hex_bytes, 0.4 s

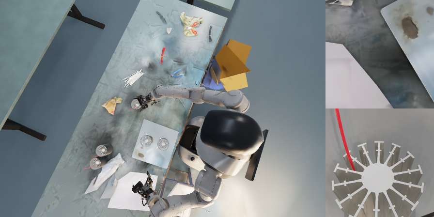R -236 1321 235, -85 29 -43, -45 0 89, 119. L -170 1182 -315, -57 59 57, 72 3 69, 121. Camera 1424, -1 99 16, 100 1 0

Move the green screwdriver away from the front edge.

7FF8027FC800800800003800800800800800800000
